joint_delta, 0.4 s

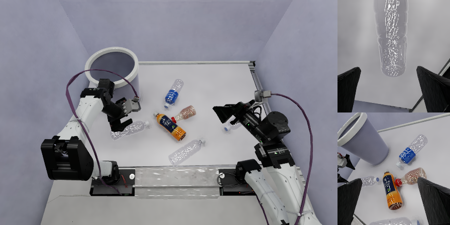R joints 10 27 33 -8 -23 32, 230 -179 287, 84 53 -5, 43 -73 -53, 86. L joints -2 80 64 -67 18 68, 241 277 128, 10 -32 -94, -95 -33 1, 86. Camera -113 42 851, 49 0 -87, -1 -100 0

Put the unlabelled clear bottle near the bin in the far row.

L481499451591499468500
